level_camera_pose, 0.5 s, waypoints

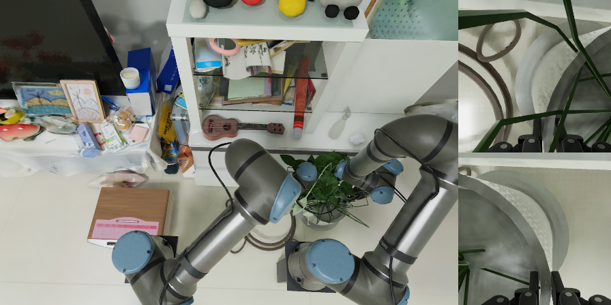R 571 1228 385, -24 96 -14, 97 24 3, 15. L 373 1227 380, 24 97 -7, 97 -24 3, 15. Camera 1426, 0 88 47, 100 0 0
R643807346476596486597524503015 L593807345524597493597476503015

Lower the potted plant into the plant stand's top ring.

R642804346477596486597523502000 L593803345524597493597476503000
